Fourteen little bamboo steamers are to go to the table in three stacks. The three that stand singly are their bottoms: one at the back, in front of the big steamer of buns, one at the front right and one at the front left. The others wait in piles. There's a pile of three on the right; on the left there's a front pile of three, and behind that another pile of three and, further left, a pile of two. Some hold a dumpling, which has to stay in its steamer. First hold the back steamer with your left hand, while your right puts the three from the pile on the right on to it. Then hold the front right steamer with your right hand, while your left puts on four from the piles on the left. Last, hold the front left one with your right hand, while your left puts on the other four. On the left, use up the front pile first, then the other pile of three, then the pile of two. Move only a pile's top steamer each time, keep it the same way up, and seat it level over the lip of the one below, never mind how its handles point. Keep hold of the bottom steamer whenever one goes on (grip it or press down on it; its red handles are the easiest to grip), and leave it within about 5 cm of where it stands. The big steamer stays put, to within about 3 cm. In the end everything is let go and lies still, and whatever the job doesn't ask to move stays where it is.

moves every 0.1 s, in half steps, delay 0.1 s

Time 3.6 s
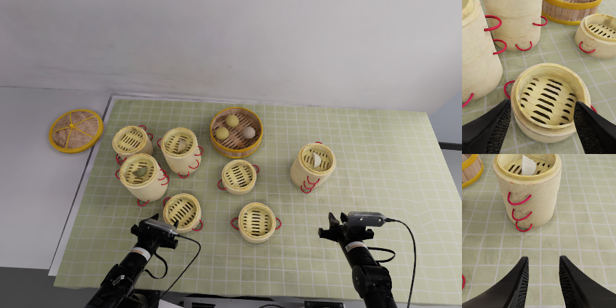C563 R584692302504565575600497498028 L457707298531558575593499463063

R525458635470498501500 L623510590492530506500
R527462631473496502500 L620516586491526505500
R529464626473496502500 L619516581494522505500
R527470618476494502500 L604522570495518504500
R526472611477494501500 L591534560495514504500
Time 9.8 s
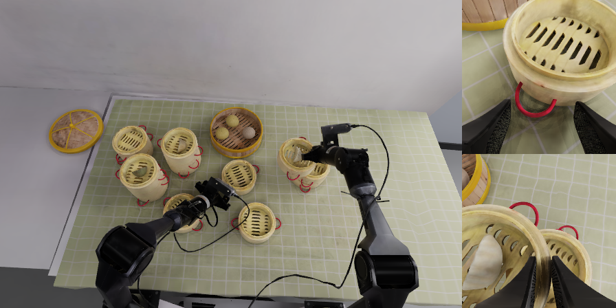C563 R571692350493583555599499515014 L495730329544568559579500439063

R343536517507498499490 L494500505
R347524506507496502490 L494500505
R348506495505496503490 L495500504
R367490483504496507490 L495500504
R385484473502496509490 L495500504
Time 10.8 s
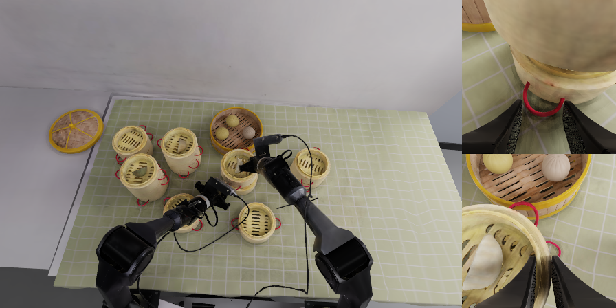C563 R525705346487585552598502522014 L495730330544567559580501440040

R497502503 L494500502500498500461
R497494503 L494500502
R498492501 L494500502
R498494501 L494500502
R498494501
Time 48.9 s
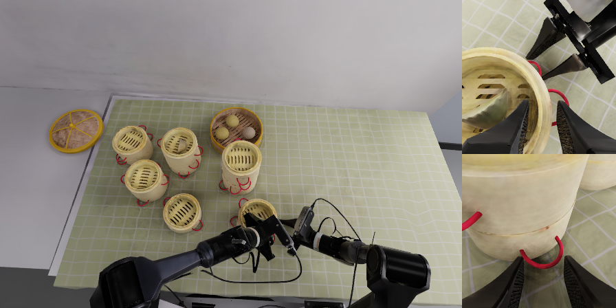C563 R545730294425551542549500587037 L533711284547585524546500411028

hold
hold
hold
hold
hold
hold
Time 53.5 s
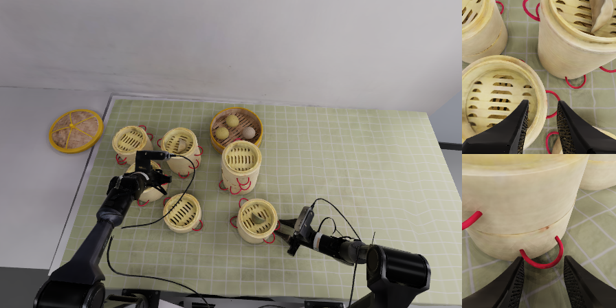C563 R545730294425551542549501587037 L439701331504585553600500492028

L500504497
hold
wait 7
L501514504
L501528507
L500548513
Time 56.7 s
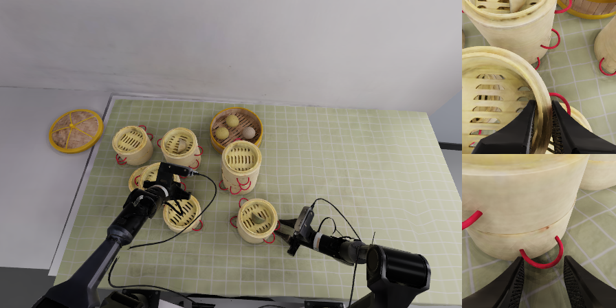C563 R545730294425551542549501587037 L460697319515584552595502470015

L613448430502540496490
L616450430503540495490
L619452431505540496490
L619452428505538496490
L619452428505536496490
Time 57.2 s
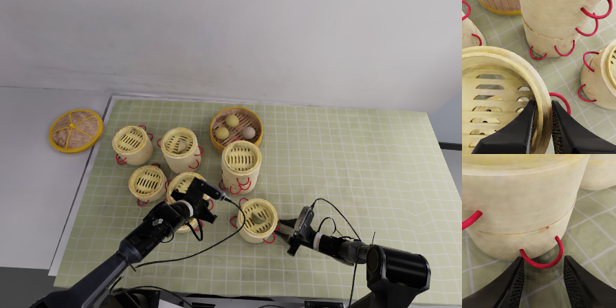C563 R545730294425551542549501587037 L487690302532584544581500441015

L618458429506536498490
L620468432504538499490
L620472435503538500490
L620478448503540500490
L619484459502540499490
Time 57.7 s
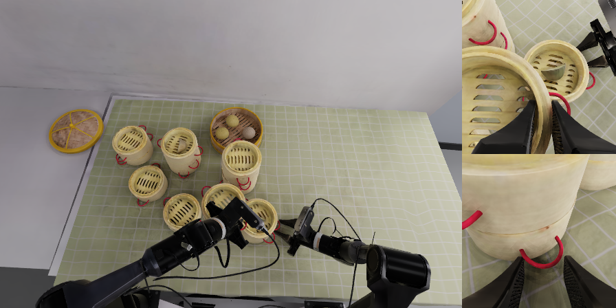C563 R545730294425551542549501587037 L513684288543583535562501421015

L606500478502538499490
L595514487500534497490
L567528494500522497490
L550536495501510494490
L530526496501504494490
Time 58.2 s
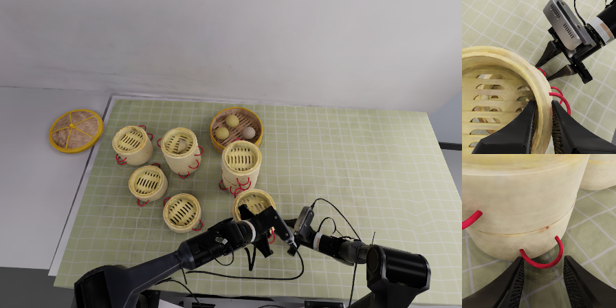C563 R545730294425551542549501587037 L530690285548584526545501411015

L520518496
L510506500
L507498499
L506492501
L506492501
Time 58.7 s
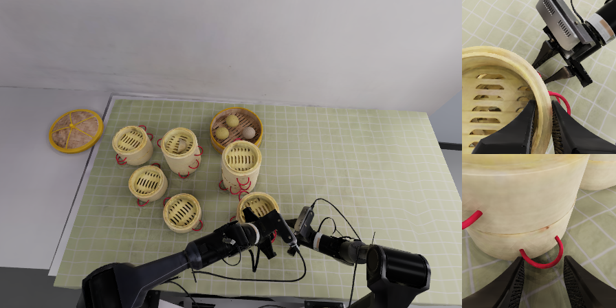C563 R545730294425551542549501587037 L531694284549584525545500411015

L504490499
L504490499
L506490501
L504492502
L504490502
L504490502
L504490502
L504492502
L504490502
L505496503
L508502504
L509510505500500500490
L509516505
L507522505498500504490
L505522503
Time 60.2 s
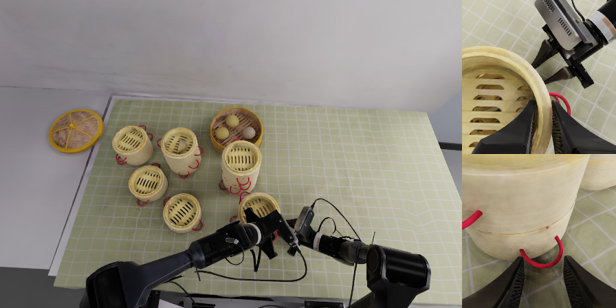C563 R545730294425551542549501587037 L533697284548584525545500411015

L504514502498500501514
L504502502500498500514
L503496503500498500511
L503496503
hold
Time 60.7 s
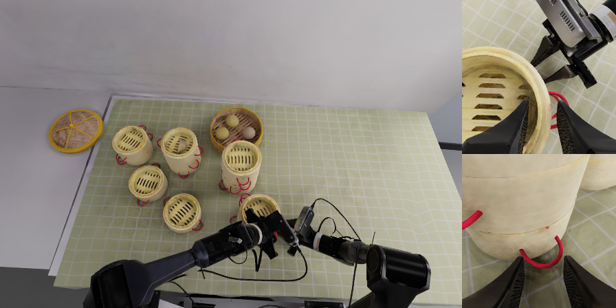C563 R545730294425551542549501587037 L533699285547585524546500411028

hold
hold
hold
hold
hold
hold
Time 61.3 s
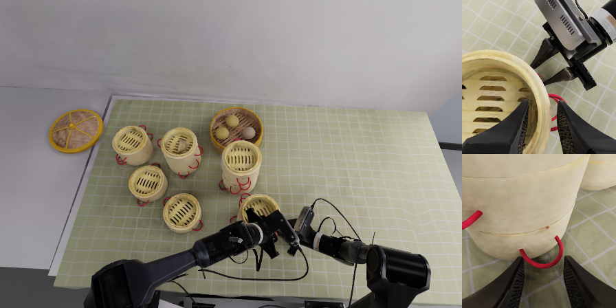C563 R545730294425551542549501587037 L534699285547585524546500411028

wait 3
L500490500500500497500
L500480500503500495500
L500454500505500488500
L500430500507500484500
L487422506509498482500
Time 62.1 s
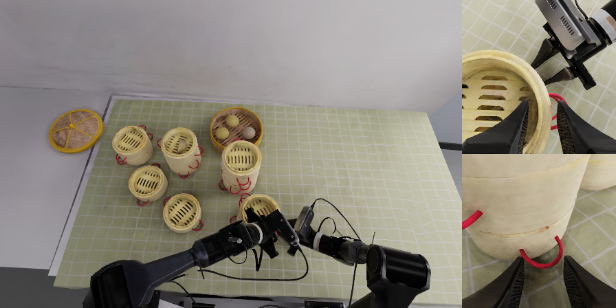C563 R545730294425551542549501587037 L533695285549583525546500411028

L476426512507494484500
L442452530504484489500
L410478545501474494500
L384502557497466500500
L373512563497464500500
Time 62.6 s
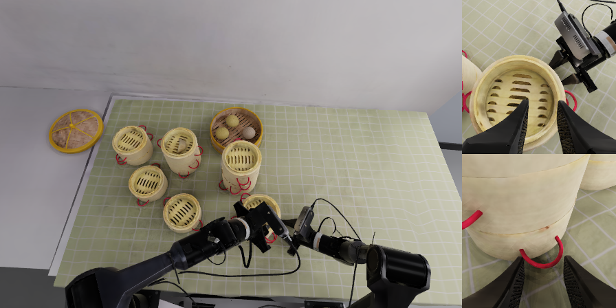C563 R545730294425551542549501587037 L522687291550580533556499417028

L370514566497462500500
L370514566499462498500
L370516563499462498500
L372516561499462498500
L372518559499462498500
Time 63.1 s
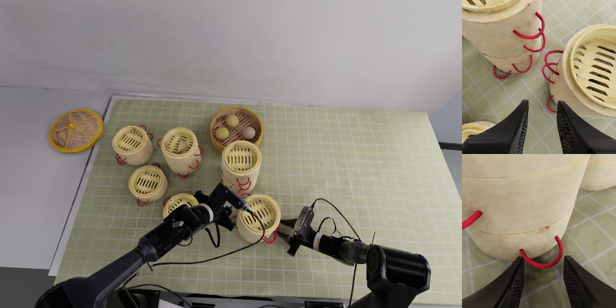C563 R545730294425551542549501587037 L494692304537582543577499436028

L374520557500462500500
L372522556500462500500
L372524556500462500500
L374526555500462500500
L374526555500462500500
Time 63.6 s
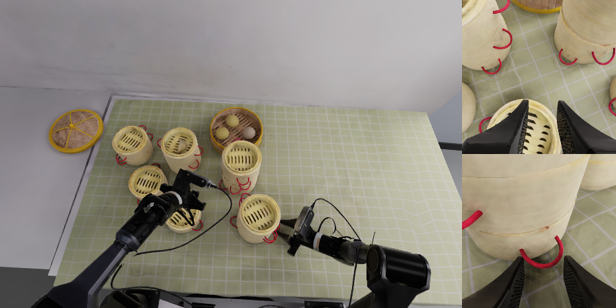C563 R545730294425551542549501587037 L467698316522584550592499461028

L377530555500464500500
L381536554497464500500
L399542547497470500500
L415546544500474500500
L444546539503480500500
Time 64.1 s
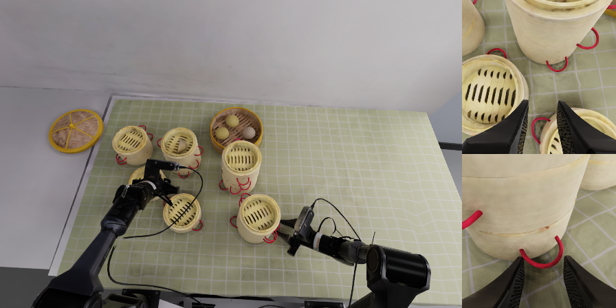C563 R545730294425551542549501587037 L443705327508586551599500485028

L469548531503486500500
L485542520503492500500
L492534512502494499500
L495520507
L495510504
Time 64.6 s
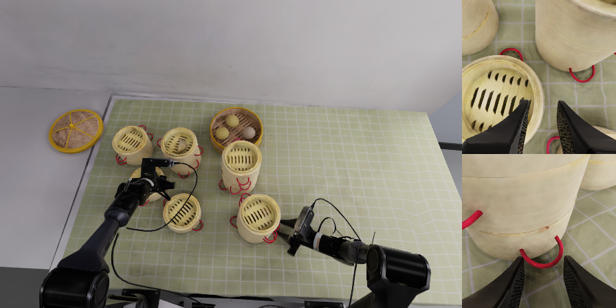C563 R545730294425551542549501587037 L440713331505585552600500491028

L496504501
L496504498
L497504500
L497504500
L497504500
L496504498
L496504498
L497504500
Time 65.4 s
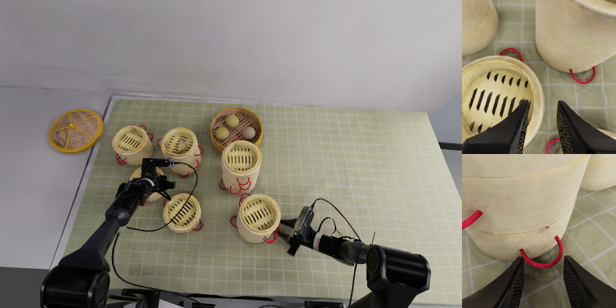C563 R545730294425551542549501587037 L440713331505585552600500491028

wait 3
L496516501
L495530504
L495550509
L496562514500498503500
L497552513
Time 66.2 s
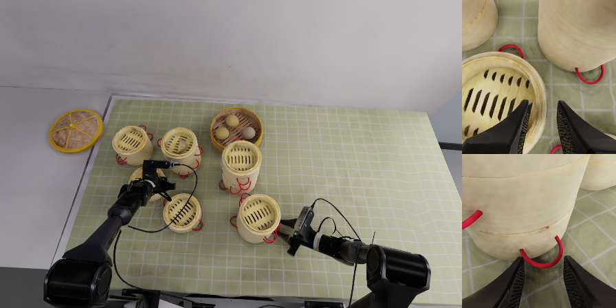C563 R545730294425551542549501587037 L439720332504585552600500492028

L499538508
L501518504502500499472
L501506502502502499472
L500502500500502500486
L500504497500502500486
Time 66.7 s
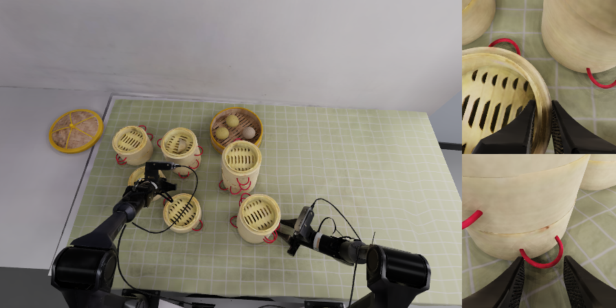C563 R545730294425551542549501587037 L438725334504585553600500493015

L502502499500500500486
L502492499503500500490
L501482502506500501490
L501462504510500500490
L504442507517502499490
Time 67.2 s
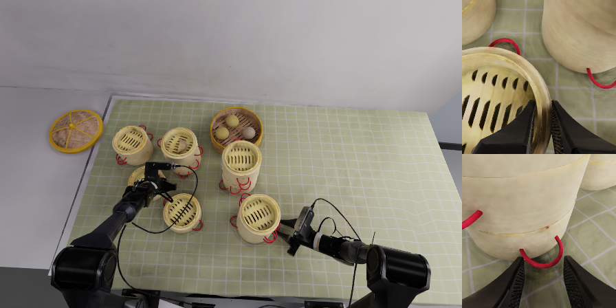C563 R545730294425551542549501587037 L438724333503585553600500494015

L510422497517506499490
L516412482514508501490
L536414450504516502490
L556420420495524504490
L577428405491532505490
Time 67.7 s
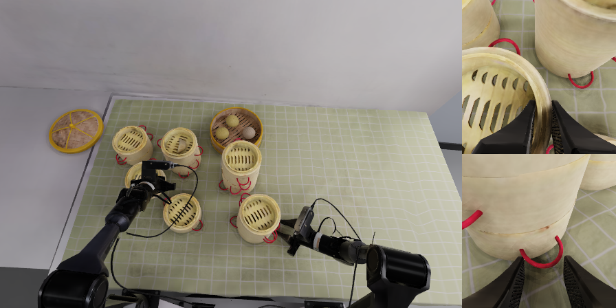C563 R545730294425551542549501587036 L441711330506581558599500490015

L589434404490538503490
L601438415494542499490
L610438425499542498490
L620434438502544496490
L623430445503542495490
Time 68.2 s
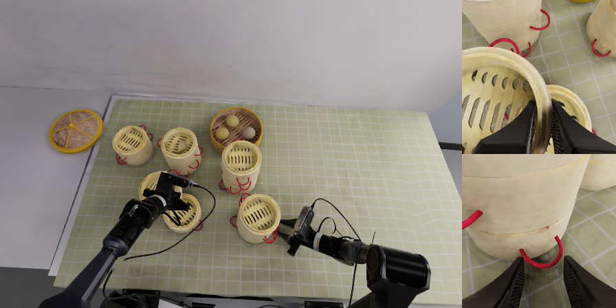C563 R545730294425551542549501587036 L461700312519585549593500464015

L620430448505542493490
L622432446505542493490
L622434446505542493490
L625436447505540493490
L625444447503540497490
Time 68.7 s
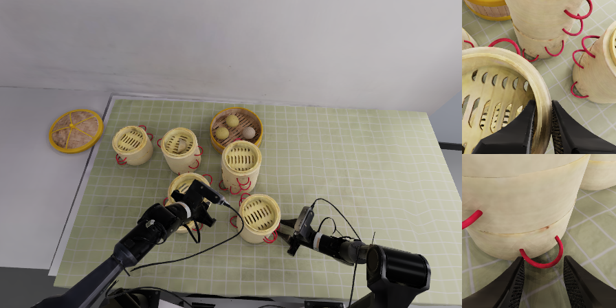C563 R545730294425551542549501587036 L488687301537583542576499435015

L625448447502540499490
L624448450502540499490
L623448451504542499490
L617454453506540498490
L612458454506538498490
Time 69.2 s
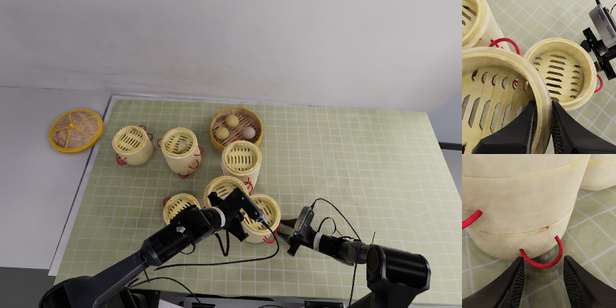C563 R545730294425551542549501587036 L514678292548582531556499417015

L598474458503530497490
L585486461502524499490
L560510469500512500490
L541524477500504503490
L524522488500498503490
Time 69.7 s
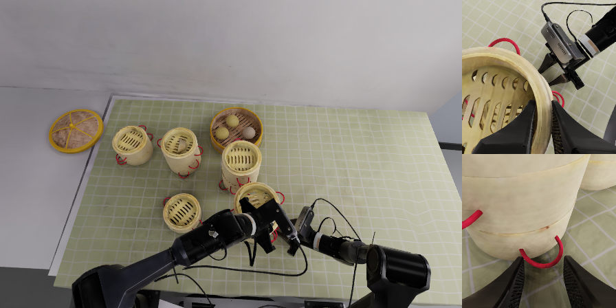C563 R545730294425551542549501587036 L530680285550583524544499410015

L516514494
L509502498
L506494498
L506492498
L506490498
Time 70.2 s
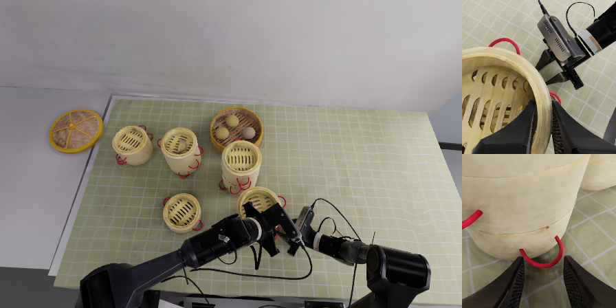C563 R545730294425551542549501587036 L531683285549584524546499411015

L506490498
L506490498
L506490498
L506490498
L506490498
L506490498
L503490497
L502492499
L500492500
L500494500
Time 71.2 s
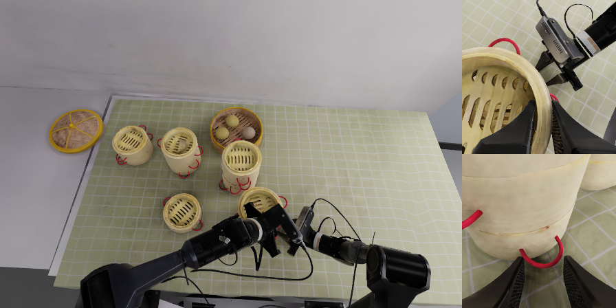C563 R545730294425551542549501587036 L532683284549583525545500411015

L500494500
L500494500
L500492500
L500494500
L500494500
L500494500
L500494500
L500494500
L501498502
L501504504500498500490
L502512506
L502518506498498504490
L504532505495500507490
L504540505495500509490
L503530503495500507514
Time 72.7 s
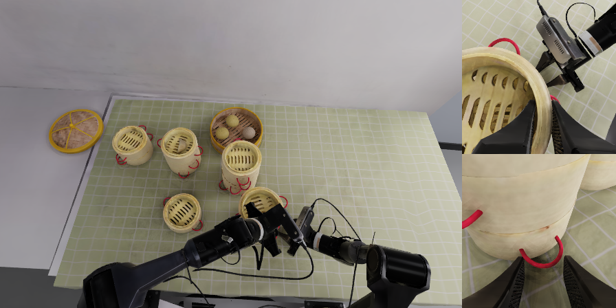C563 R545730294425551542549501587036 L533685285548584525545500411015

L499518506498498504514
L498508504498498501511
L498506504
L497508503
L497508503
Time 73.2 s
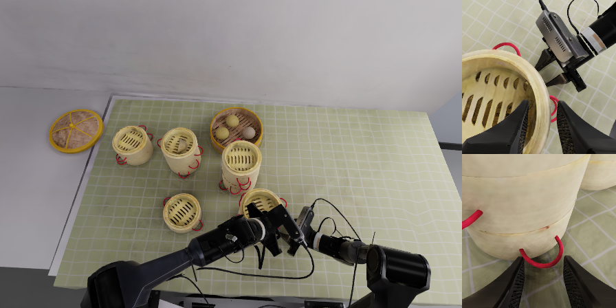C563 R545730294425551542549501587036 L534687285548584525545500411028

L497508503
L496508501
L497508503
L497508503
L496508501
L497508503
L497508503
L496508501
L496508501
L497508503
L497508503
L496508501
L496508501
L497496503500498500500
L497484503500498497500
L496456501504498492500
L496432501506498485500
L480426517506494485500
L464436529504490489500
L434460562499480496500
L409482588497472503500
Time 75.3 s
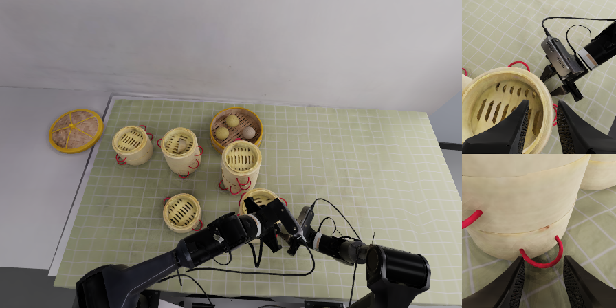C563 R545730294425551542549501587036 L532675289554579530548500412028

L393498603494468505500
L387506606492466506500
L385512605491466508500
L385516605491466508500
L385516605489466506500
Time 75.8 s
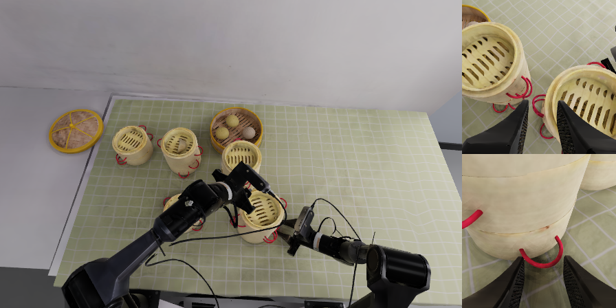C563 R545730294425551542549501587036 L508673314542580542570501429028

L387520606489466506500
L389530604489466506500
L389534604488466505500
L391534603488468505500
L392534599488468502500
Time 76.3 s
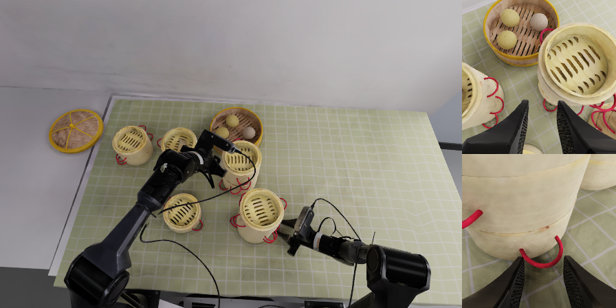C563 R545730294425551542549501587036 L485676338528582549586501449028

L405540589490472500500
L419546577490474500500
L448556556491480502500
L473562540493486501500
L491554523494490499500
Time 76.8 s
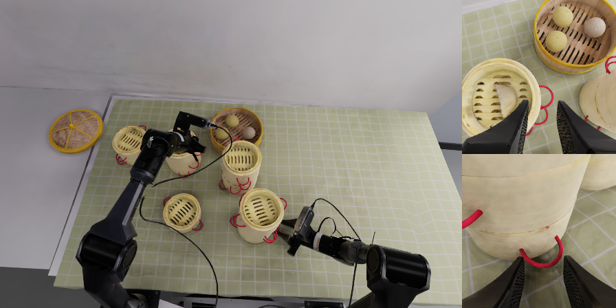C563 R545730294425551542549501587036 L470684354519584550593500464028

L494542515497492500500
L494530505496494501500
L493522501
L494518499
L496516498
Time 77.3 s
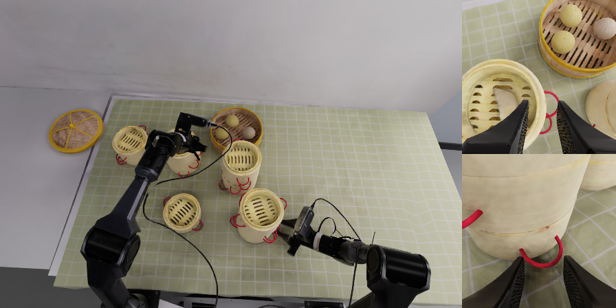C563 R545730294425551542549501587036 L470688356518584552594501466028

L496516498
L496516498
L495514497
L496514498
L496514498
L496514498
L495514497
L496514498
L496512498
L495512497
L495510497
L496510495
L496510495
L495510497
L495510497
L495510497
L496510498
L495510497
L495510497
L496524498
L496538501
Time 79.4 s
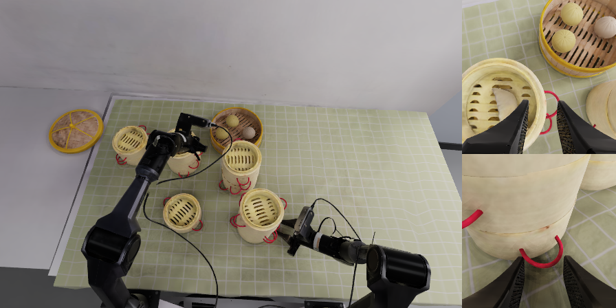C563 R545730294425551542549501587036 L470689356517584551594501467028

L497560505
L498576510497496500500
L498568510
L498552507
L498530504497498500472
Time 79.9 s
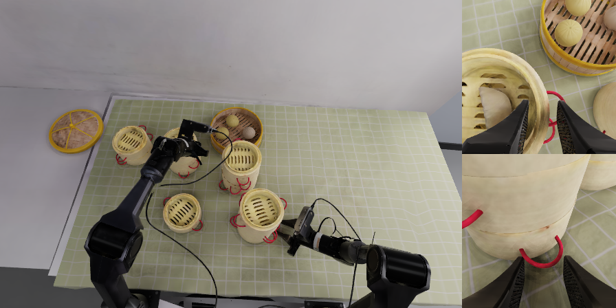C563 R545730294425551542549501587036 L470700357517585551595501467028

L497516503497498500472
L496510498497498500486
L496512498497498500486
L496512498497498500486
L496500498499498498490
L496488498502498499490
L496464495506498498490
L495444494512498495490
L508418472512506495490
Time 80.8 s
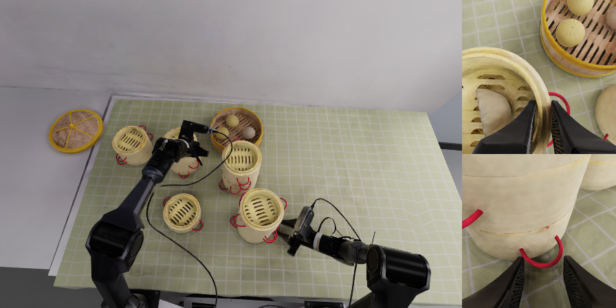C563 R545730294425551542549501587036 L470699358517584552595500468015

L523404455510512497490
L546404426504522502490
L564410401498530504490
L576416388497536503490
L579418386498540501490
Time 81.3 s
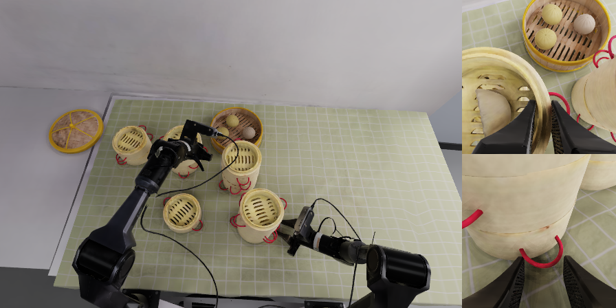C563 R545730294425551542549501587036 L479682344524583551590502456015

L582424386500540500490
L585430386502542499490
L588438386500542497490
L589444385500542497490
L592452383500542497490
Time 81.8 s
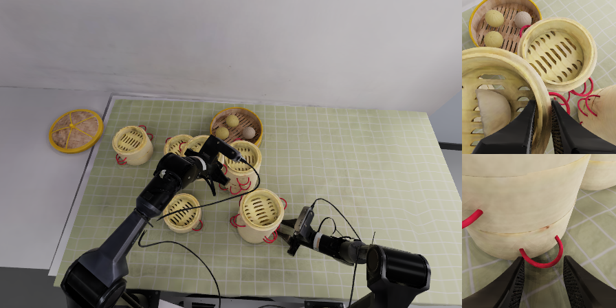C563 R545730294425551542549501587036 L497670322537583542574502432015

L594458381499542498490
L595464383499542496490
L594466384499540496490
L590472389501538494490
L588476396502536493490
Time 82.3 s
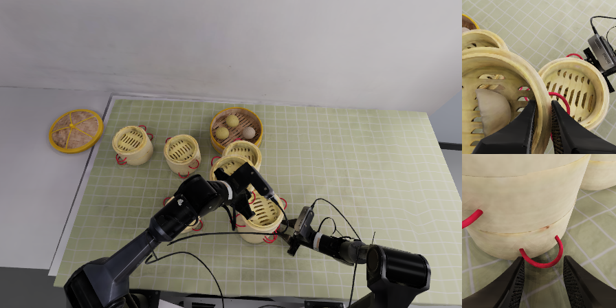C563 R545730294425551542549501587036 L517664299549582530552501414015

L578494412502526496490
L571508429499518498490
L553526457497504500490
L538538479497492503490
L522534492497490503490
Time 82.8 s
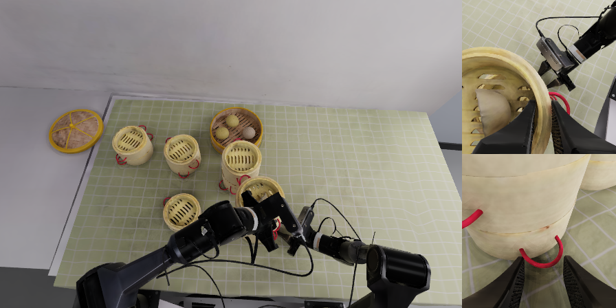C563 R545730294425551542549501587036 L530666285553582523541500409015

L513528497498490504490
L506516501
L503506500
hold
hold
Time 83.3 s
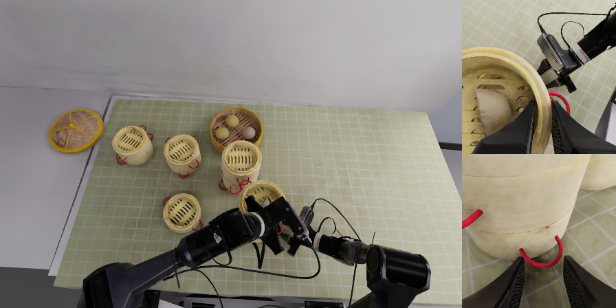C563 R545730294425551542549501587036 L532670285550583525546500411015

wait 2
L503506500
L506512501
L507516502498500501490
L510520502
L508526504497500505490
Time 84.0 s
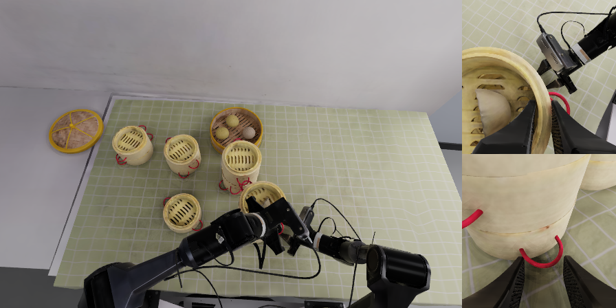C563 R545730294425551542549501587036 L533672285549583525545500411015

L508530504497500505490
L507522502497500505514
L503510500500500503515
L500502500498500501511
hold
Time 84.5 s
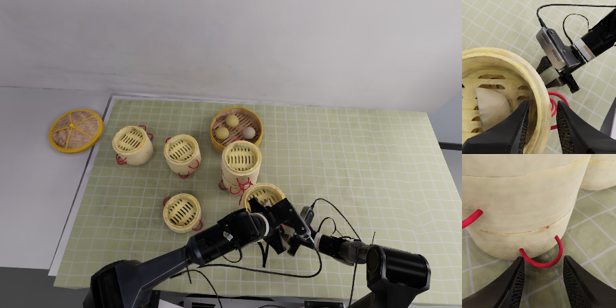C563 R545730294425551542549500587036 L534676285547585524545500411028

hold
hold
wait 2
L497504500
L497504500
hold
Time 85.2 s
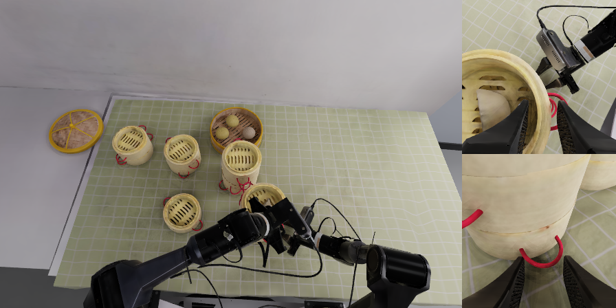C563 R545730294425551542549500587036 L534676285547585524545500411028

hold
hold
hold
hold
R500500500500500500527 L502488499502502496500
R500500500500500500526 L500478500503500495500
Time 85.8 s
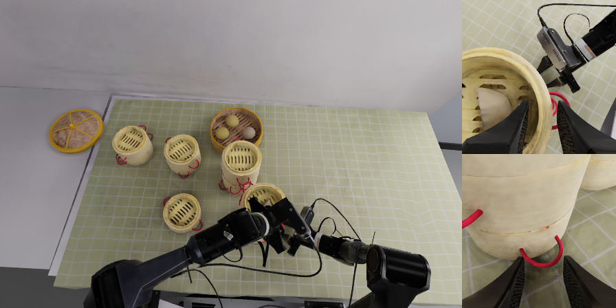C563 R545730294425551542549501587040 L534676285547585524546500411028

R511496494500500500522 L500454500507500489500
R520492489 L500430500507500484500
R538482479504496499500 L486424509509498482500
R551474471506496498500 L473428517507494484500
R532474451505496496500 L443452541504486489500
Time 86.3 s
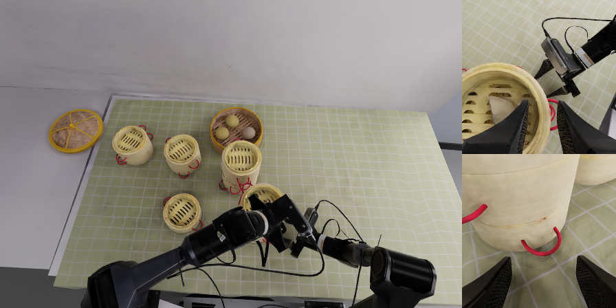C563 R550729292425551542550503587061 L533667287553581527546499411028

R505478434503496495500 L421472565501480494500
R460486417502496493500 L398496581499474498500
R431494407502496490500 L388512587498472501500
R419500414504494489500 L385522590497470503500
R423502426505496488500 L389522591498468501500
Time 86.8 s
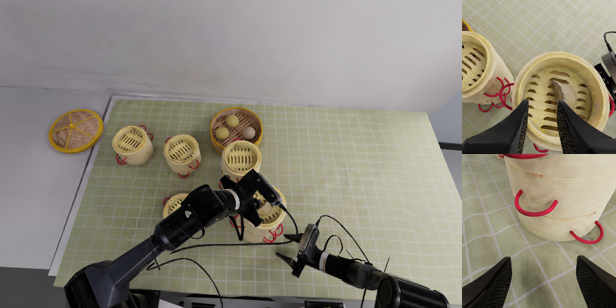C563 R541726273425555537547504588061 L513667304546581535563498422028

R433498447508496491500 L389522591500468500500
R440496459508496494500 L390522590500468500500
R440490471509496495500 L390524590500468500500
R440486477509498498500 L392526589501466502500
R432482486510500500500 L392534586501466502500
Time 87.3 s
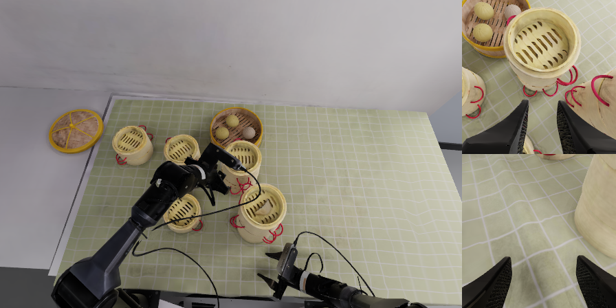C563 R526725261426558534542500591061 L489672323535583544580498440028

R424480493508500501500 L392544586500466503500
R405472508513504503500 L389550586498466504500
R390468518513506503500 L388552584497466503500
R369472530513510500500 L388552584498466501500
R356476539510514497500 L390548583501466502500
